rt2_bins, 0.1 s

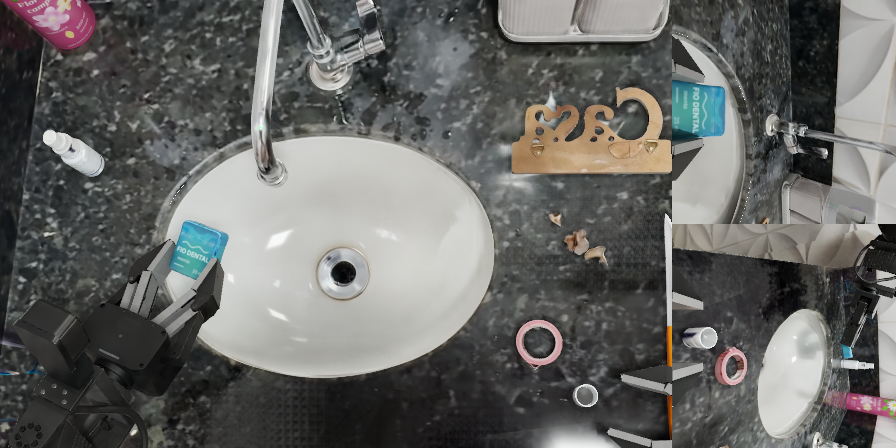R 189 -130 44, 23 87 -44, 97 -26 0, 42. L 308 273 63, 85 -38 -37, -35 -92 14, 45. Camera 174 -5 859, 21 17 -96, 4 -99 -16

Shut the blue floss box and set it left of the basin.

0 128 128 128 128 128 128 155 131 139 125 131 134 142 173
